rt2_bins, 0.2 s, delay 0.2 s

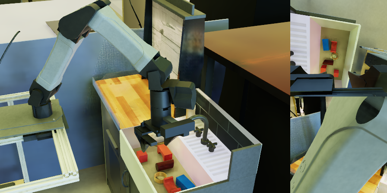R 293 -237 127, -1 -14 -99, -99 -13 3, 74. Camera -40 -1031 761, 31 82 -48, 93 -36 0

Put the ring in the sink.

0 125 127 128 129 129 128 0
